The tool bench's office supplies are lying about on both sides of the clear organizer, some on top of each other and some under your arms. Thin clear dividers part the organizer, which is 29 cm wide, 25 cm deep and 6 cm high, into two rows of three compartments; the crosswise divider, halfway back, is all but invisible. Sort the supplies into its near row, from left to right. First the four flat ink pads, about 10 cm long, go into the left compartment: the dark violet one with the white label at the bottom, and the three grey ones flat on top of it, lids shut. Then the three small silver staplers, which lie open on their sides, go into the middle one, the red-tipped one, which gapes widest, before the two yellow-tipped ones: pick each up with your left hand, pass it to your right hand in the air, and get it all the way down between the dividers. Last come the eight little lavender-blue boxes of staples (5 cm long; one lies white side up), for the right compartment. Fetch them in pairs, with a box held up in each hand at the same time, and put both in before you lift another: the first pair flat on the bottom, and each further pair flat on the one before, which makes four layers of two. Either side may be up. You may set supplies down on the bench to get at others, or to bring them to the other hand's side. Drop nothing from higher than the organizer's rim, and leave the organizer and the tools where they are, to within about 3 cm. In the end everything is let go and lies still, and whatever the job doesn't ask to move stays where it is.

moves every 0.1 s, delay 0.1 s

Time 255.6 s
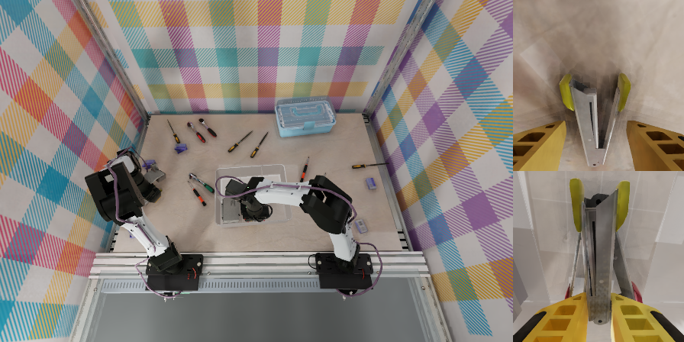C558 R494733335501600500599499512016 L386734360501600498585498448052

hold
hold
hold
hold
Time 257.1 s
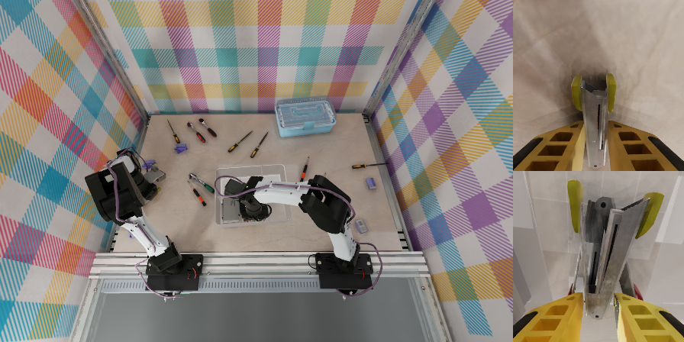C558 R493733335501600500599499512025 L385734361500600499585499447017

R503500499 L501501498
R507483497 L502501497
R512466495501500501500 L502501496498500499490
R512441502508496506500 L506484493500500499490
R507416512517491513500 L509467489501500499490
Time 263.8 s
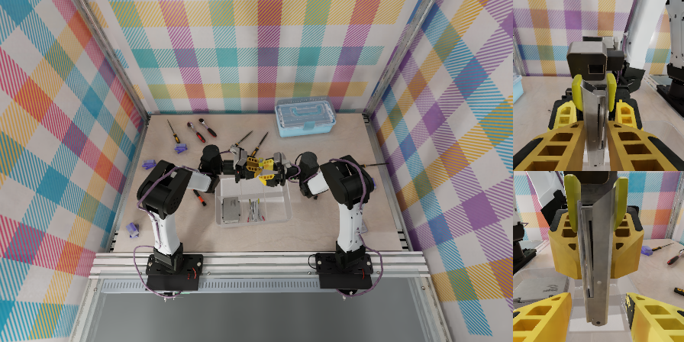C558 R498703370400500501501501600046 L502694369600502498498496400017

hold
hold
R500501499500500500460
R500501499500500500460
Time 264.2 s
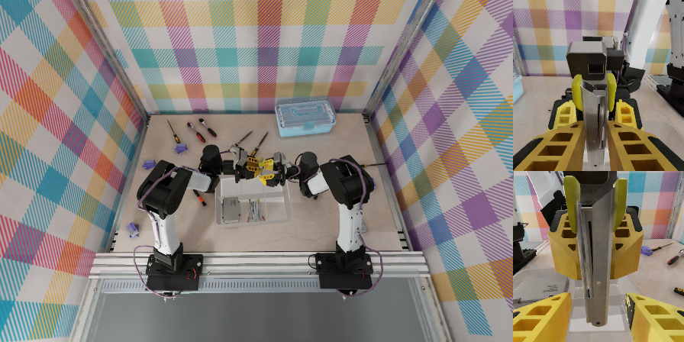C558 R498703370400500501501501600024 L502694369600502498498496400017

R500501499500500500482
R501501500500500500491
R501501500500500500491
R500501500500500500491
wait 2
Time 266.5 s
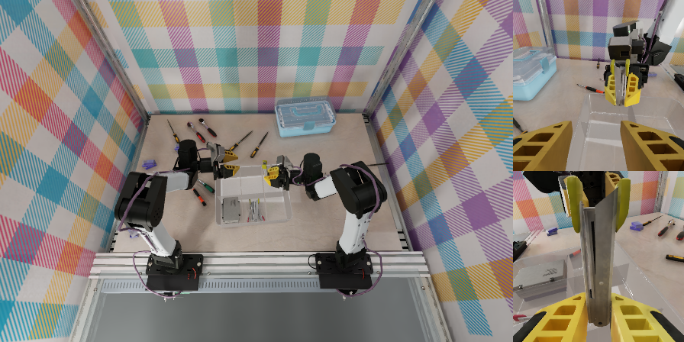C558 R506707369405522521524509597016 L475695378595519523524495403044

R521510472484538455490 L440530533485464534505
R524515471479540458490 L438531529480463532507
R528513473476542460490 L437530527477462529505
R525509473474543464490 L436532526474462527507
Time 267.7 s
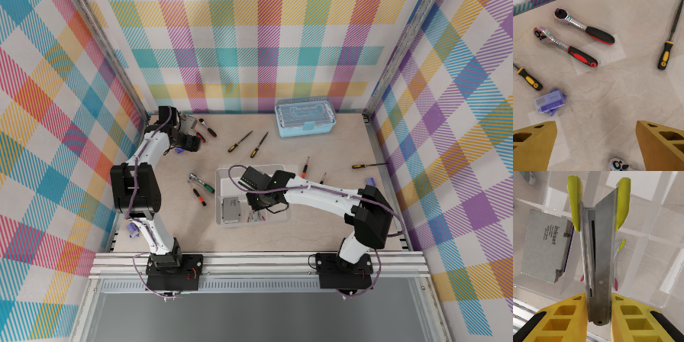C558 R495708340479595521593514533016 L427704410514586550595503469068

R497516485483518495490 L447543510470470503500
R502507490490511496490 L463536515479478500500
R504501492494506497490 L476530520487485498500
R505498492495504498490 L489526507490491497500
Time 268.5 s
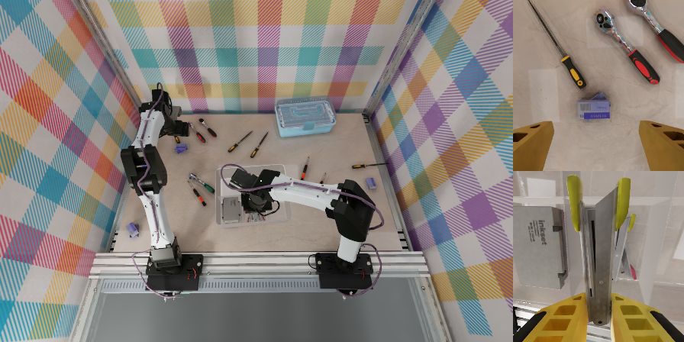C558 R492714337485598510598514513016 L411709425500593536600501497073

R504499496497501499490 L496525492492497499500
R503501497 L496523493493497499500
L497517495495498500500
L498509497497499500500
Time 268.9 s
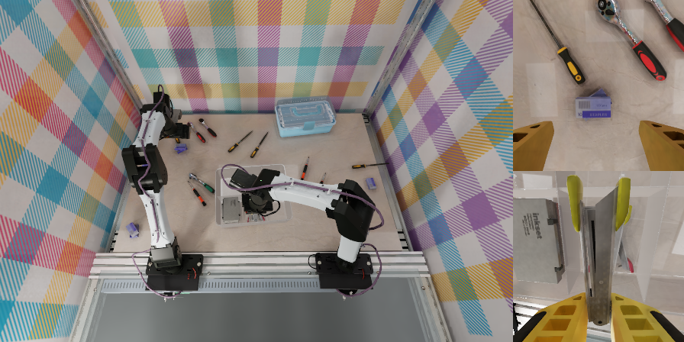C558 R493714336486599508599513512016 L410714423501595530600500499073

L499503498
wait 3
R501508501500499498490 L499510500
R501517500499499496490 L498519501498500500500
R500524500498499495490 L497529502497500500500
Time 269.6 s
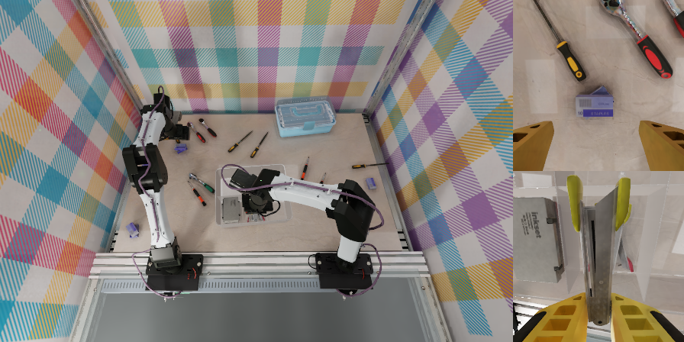C558 R493714335487599507599512511016 L410715423500596529600500499073

R499529501498499494490 L496535505497500500500
R496527502498499496490 L497531506498500500500
R494523503499499497490 L498524507499500500500
R495521502499499497490 L499518505498500500500
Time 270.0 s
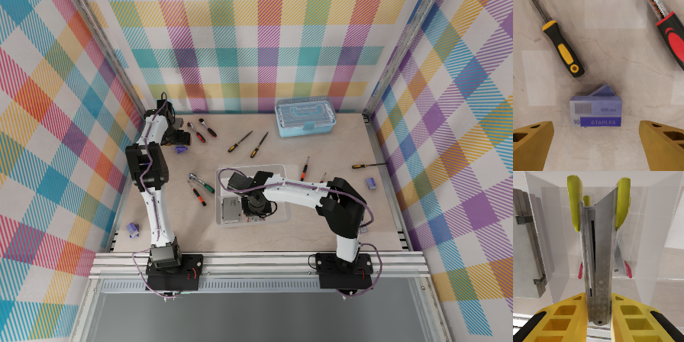C558 R494721335494600504599506511016 L409725421501598522600499500073

R497520502498499496490 L500516503498500500500
R499519501498499496490 L500509504
R500518500498499495490 L500501505
R499512500499499497490 L500496506
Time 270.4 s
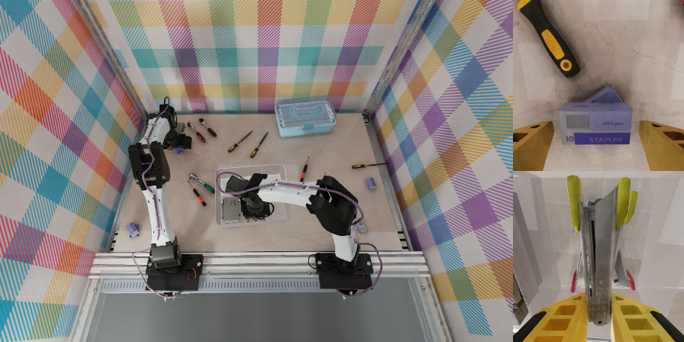C558 R494727335499600501599501511016 L409732421501598517600499500073

R498507501 L500495506
R498502501 L500495506
R498501501 L500495506
R498502501 L500495506
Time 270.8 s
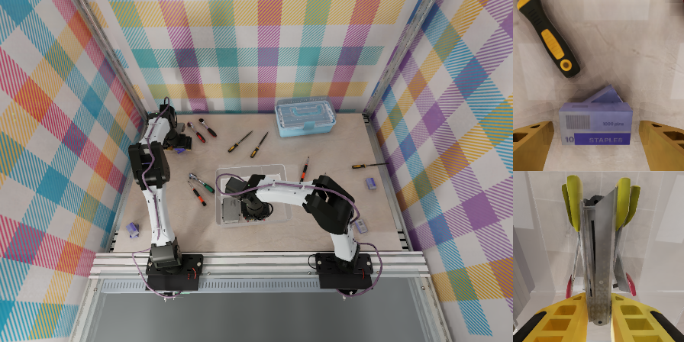C558 R494729335501600500599499511016 L409732421501598517600499500073

R498502501 L500496505
R498502501 L500498504
L500499502
L500499502
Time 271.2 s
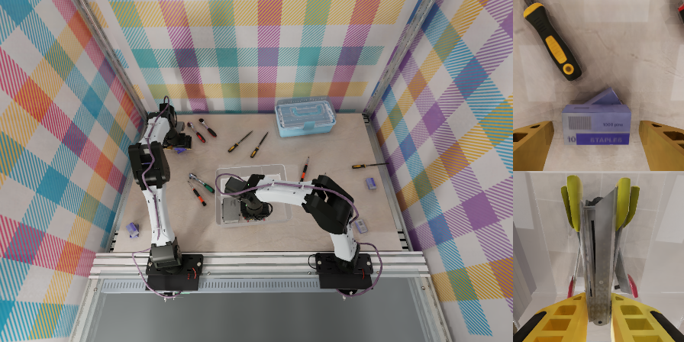C558 R494730335501600500599499511016 L409731421501598519600499500073

L500499502
L500499502
L500499502
hold
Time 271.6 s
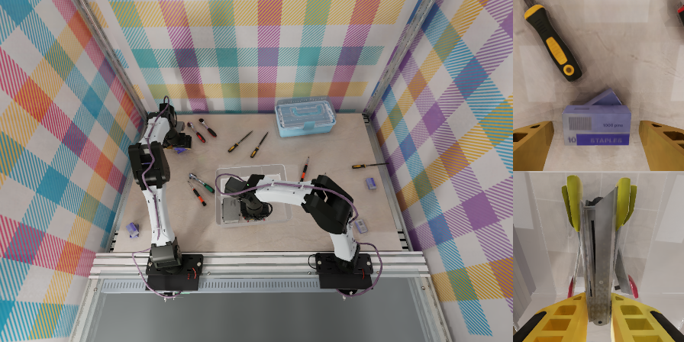C558 R494730335501600500599499511016 L409731422501598519600499500073

hold
hold
hold
R500500501500500500514
R500500501500500500510
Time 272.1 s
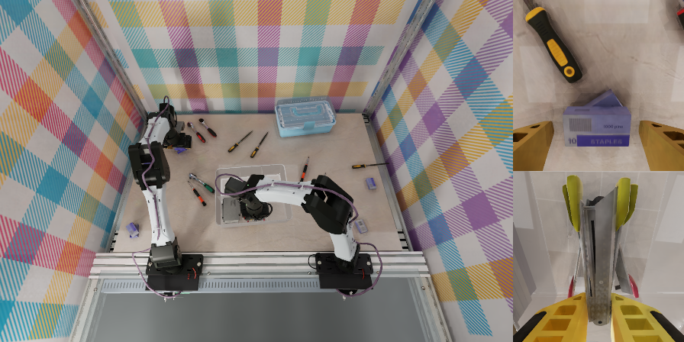C558 R494730335501600500599499511018 L409731422501598519600499500073

R500500501500500500507
hold
hold
hold
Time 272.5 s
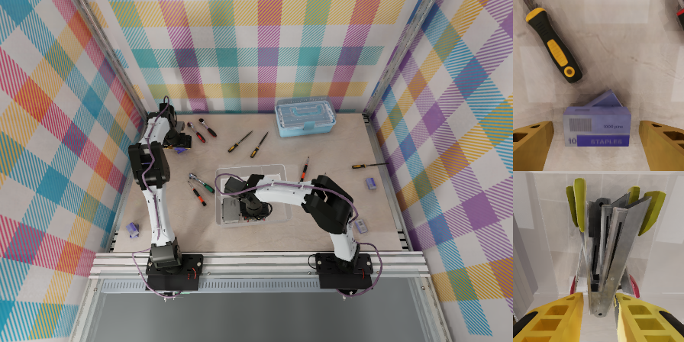C558 R493730335501600500599499512025 L409731422501598519600499500073

hold
L500500500500500499465
L500500500500500499465
R505493498500500501500 L500500500500500500482
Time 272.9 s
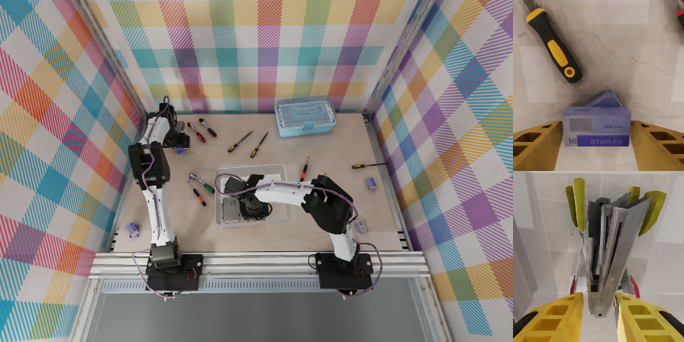C558 R493730335501600500599499512025 L409730422501598520600499500050

R508486496501500502500 L501501499500500500490
R512470495502500504500 L500501499500500500490
R515454494504500505500 L500501499500500499490
R534440496509500506507 L501485496502500500490
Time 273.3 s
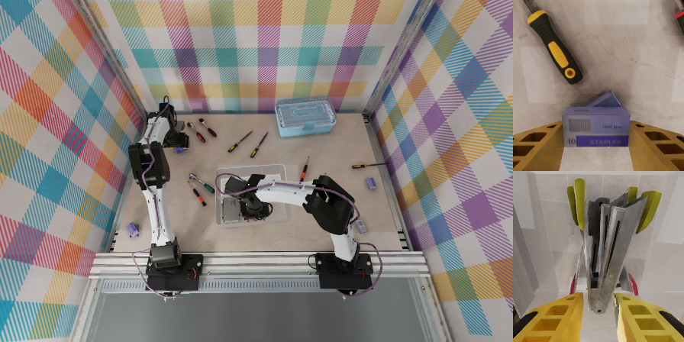C558 R493727335499600501599501512025 L409730422501598520600499500050

R554436498513500504507 L502469494504500500490
R580456492513499497517 L511444488510499500490
R594477487511498490514 L521419483516499500490
R601496483509498486520 L536418467516498500490
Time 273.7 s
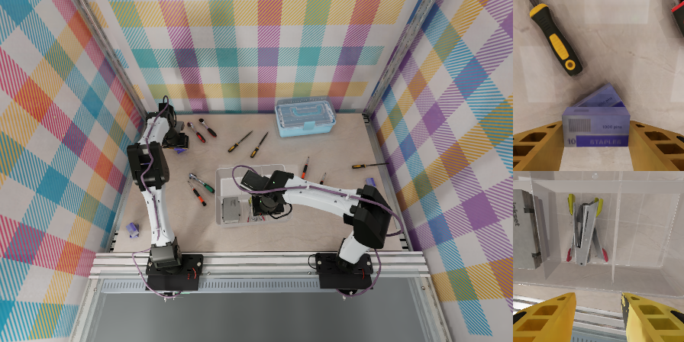C558 R506709333489599513599509514042 L409726419501598521600499501050

R600502482507498485514 L547430457515497499490
R589505483508497490518 L558462442508497497490
R578507485508497494512 L559486435502496496490
R556510487507498498511 L555497433499495496490
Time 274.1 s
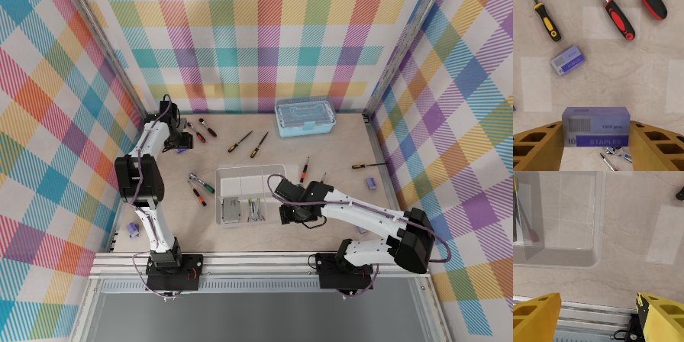C558 R535709327497598521599500516069 L426708400503595530600496502050

R538511491505499501505 L551496433500494497490
R521509495503499500500 L549493431500493497490
R513507497 L548492428500492497490
R508505498 L546493428499491498490
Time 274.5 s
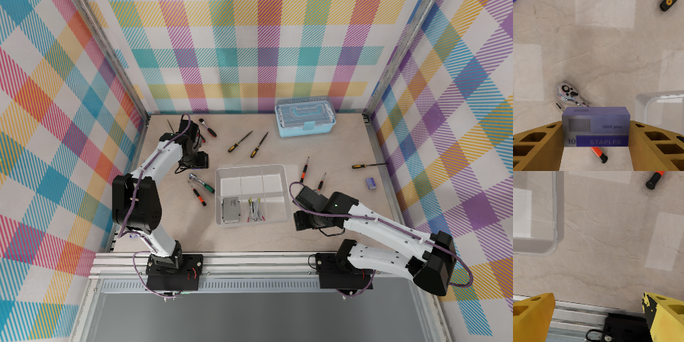C558 R543711325496597524598500517074 L443708377506596526600493504050

R508505498 L543497426498490499490
R508505498 L540499425497490499490
R508505498 L537501425497489499490
R506502499 L535501427497488500490
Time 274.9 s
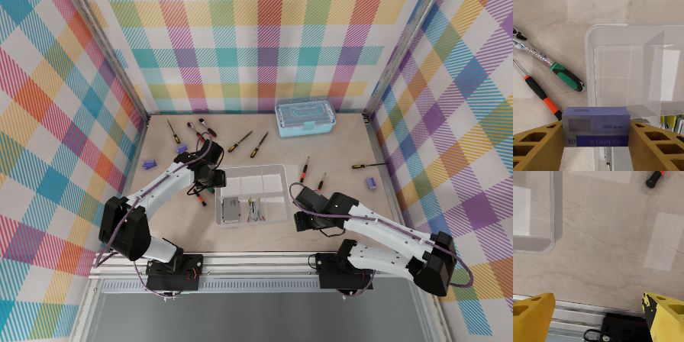C558 R544712324496597524598499518074 L460707359509596527599489506050

R504500501 L535501429498488500490
R503500501 L539499433499488499490
R502501501 L542498436500489498490
L543503442501490496490
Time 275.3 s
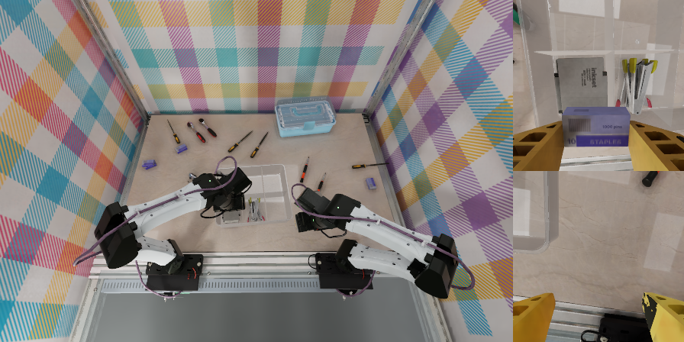C558 R545712324496597525598499517074 L480706333513596525599485507050

L546509449502491494490
L532514464502494497490
L521514476503496499490
L510507491504497499490
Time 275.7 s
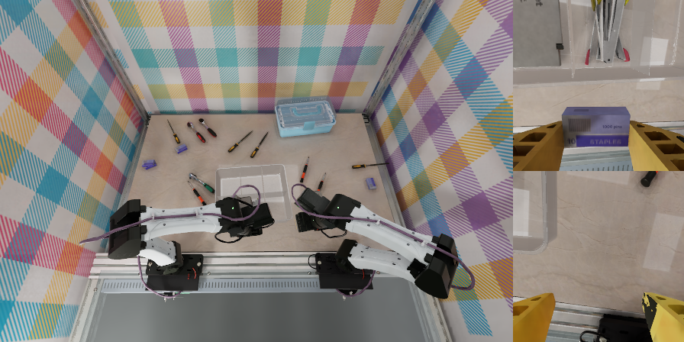C558 R545712324497597525598499517074 L491711318514596523598484508050

L503502498504497499490
L500499501504498500490
L497499502503499501490
L497499501503500501490
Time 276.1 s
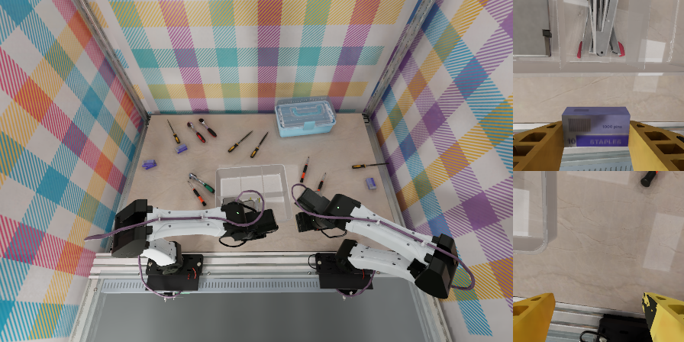C558 R545712324497597525599499517074 L494712316515596524598482511050

L497499501503500501490
L497499500
L497500500
L497500500
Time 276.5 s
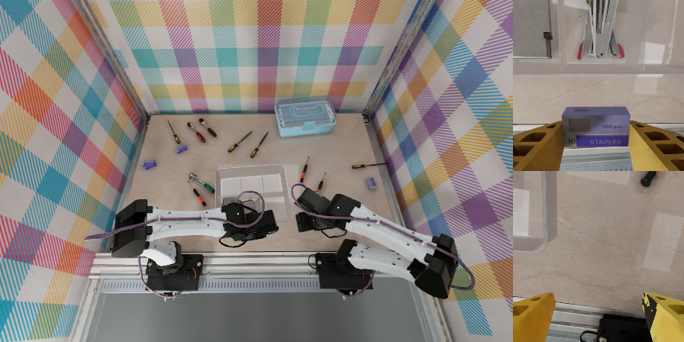C558 R545712324497597525599499517074 L494712316514595526598482511050

L497500500
L497501499
L497501499
L497501499
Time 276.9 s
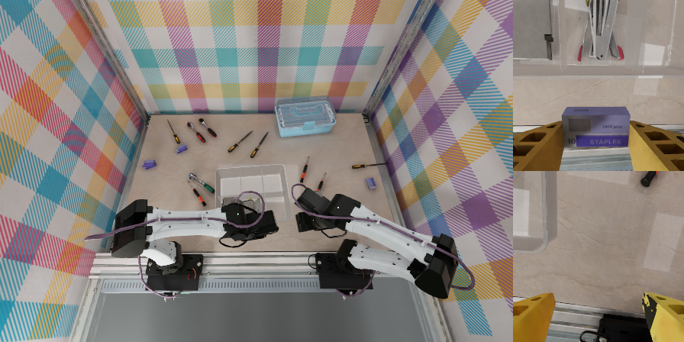C558 R545712324497597525599499517074 L494712317514595527598482511050

L498500499
hold
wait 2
L503507500
L506514501498500499490
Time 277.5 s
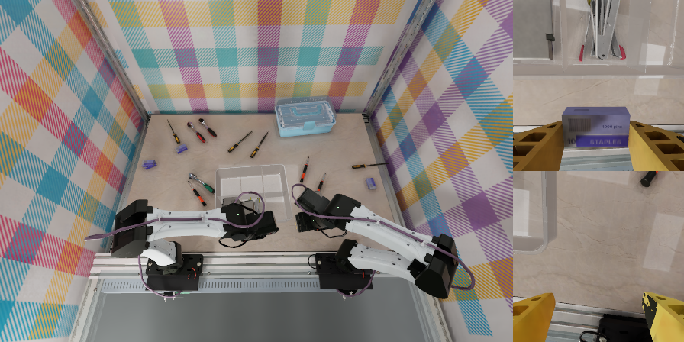C558 R545712324497597525599499517074 L493712317514595527598483511050

L505528500496501502490
L506538500495501504490
L503544498494502507490
L501544496492502509490
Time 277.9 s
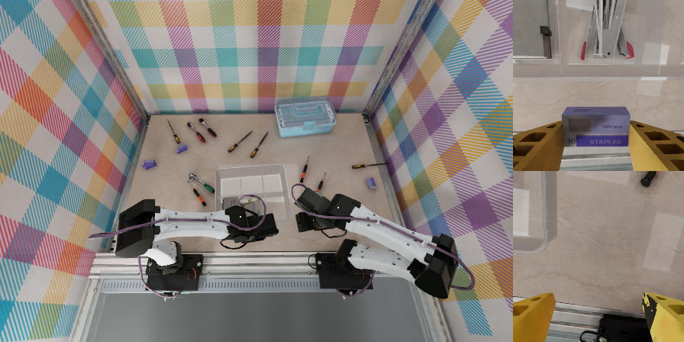C558 R545712324497597525598499517074 L493719316511596526598486511050

L504533498493502507490
L507526500495502506490
L503523500496501507490
L500523500497500508490
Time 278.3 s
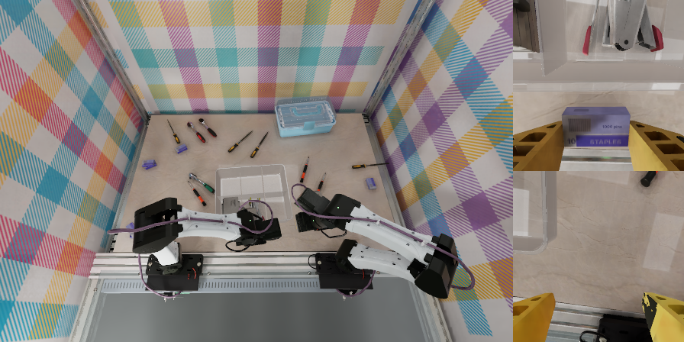C558 R545712324497597525598499517074 L492730316502597523599496511050

L501517501497500506490
L503510501498500503490
L505504502498500500520
L506503502499500500520
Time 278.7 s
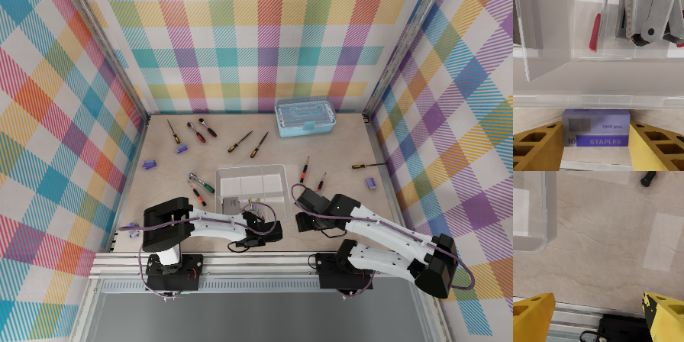C558 R545712324497597525598499517074 L491733315497597522599501511052

L505503502498500500514
L505503502
L504502501
L503502501
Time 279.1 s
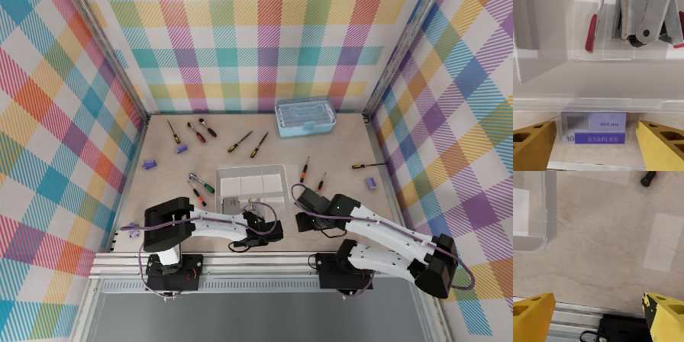C558 R545712324497597525598499517074 L492734316497597522599500511068

L504499500497501500500
L506497499495502499500
L499478498497502499500
L488462496500502499500
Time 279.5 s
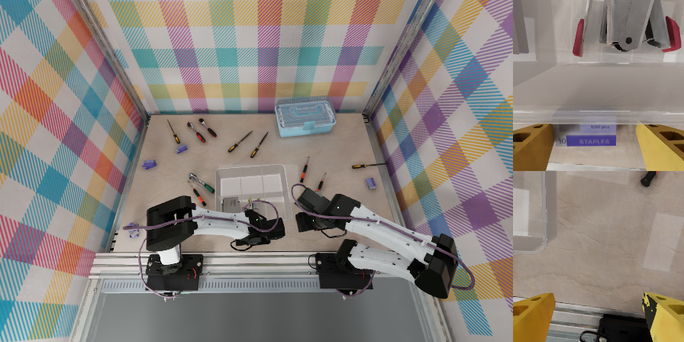C558 R545712324497597525598499517074 L495733317499598520599499511068

L477439502502503496500
L471420511504503492500
R500500500500501501500 L464426528502502491500
R501499500500503501500 L457442540500501493500
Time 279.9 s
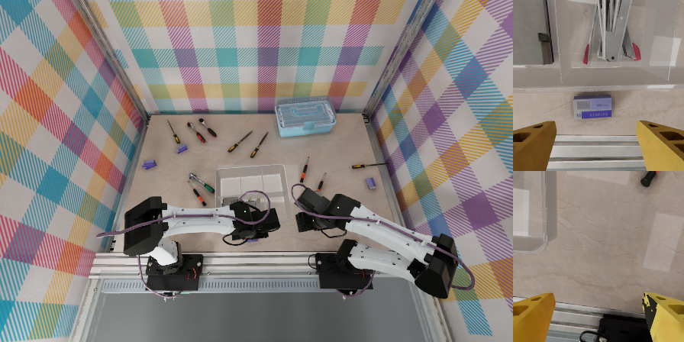C558 R545712324497597525599499517074 L491711322512596524598485510068

R481491500501506504500 L447471551499500498500
R460483499501509507500 L446488555498500501500
R426479497502509514500 L448497559498500502500
R402479497504510519500 L450501561498500502500
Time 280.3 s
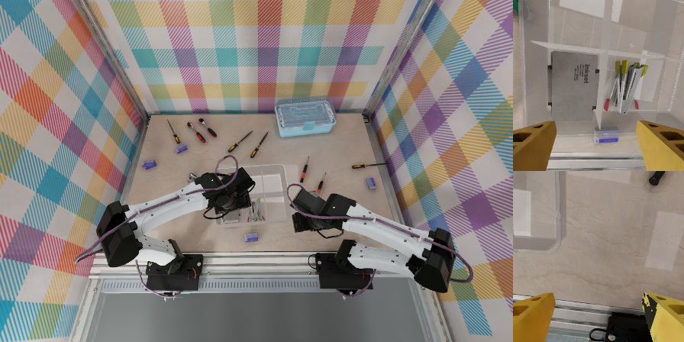C558 R536710323495597524599501516074 L473704344511596526596483522068

R394486492504510520500 L451500562498500502500
R393487490503510520500 L451500563498500502500
R403499490503509517500 L450499559497499502500
R414510491502508514500 L448500554495499502500
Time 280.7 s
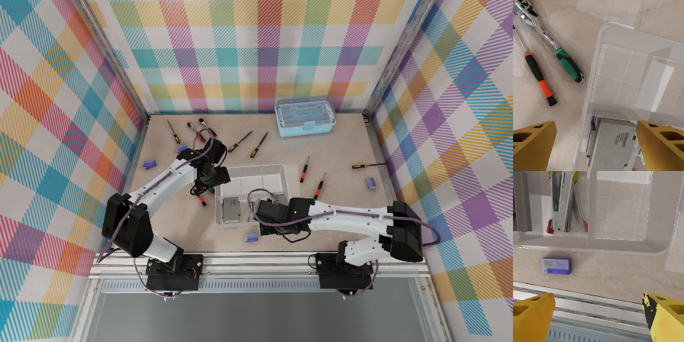C558 R504710319483595526598514514074 L454705367504597523594488533068

R446520493501506507500 L449500552494498502505
R471522495501504501500 L449501551493497502505
R487510498501503501500 L450501550492496501500
R491501499502502501500 L451501548491496501500
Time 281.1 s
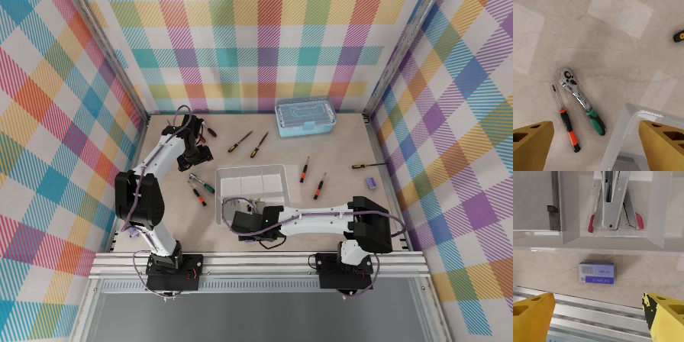C558 R493718317483595526598514512074 L435706389499598521590491542073

R493496499502502502500 L450502547491495501500
R494496499 L450503546490495501500
R494496498 L454513547492494500500
R494497498 L458524547494494500500
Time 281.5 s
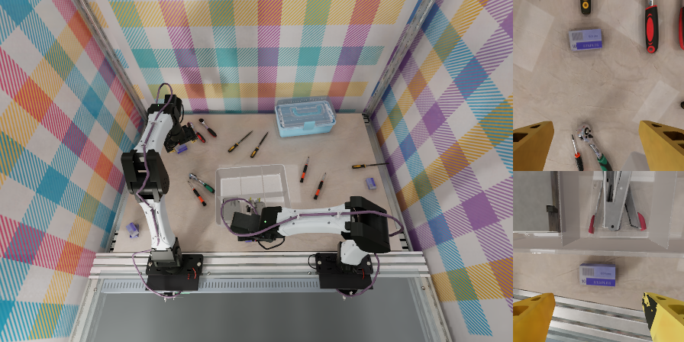C558 R493718317483595526598514511074 L417706413496598519586494551073

R494497499 L472532533495495500500
R495497500 L483534523497496501500
R497498501 L496522505496498500500
L500508500
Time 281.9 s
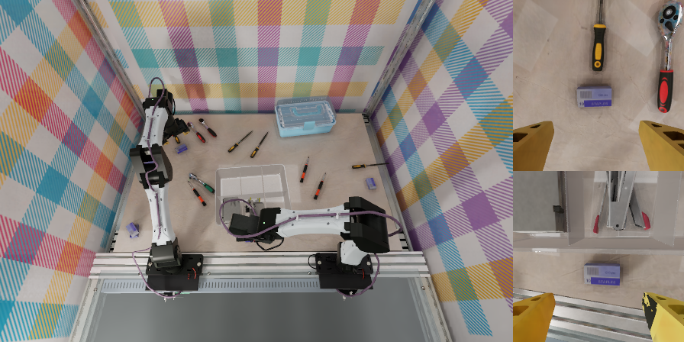C558 R491717317482594528598516510074 L409716424495598517583495555073

hold
L501499498
L501503495
L501504495497499500500
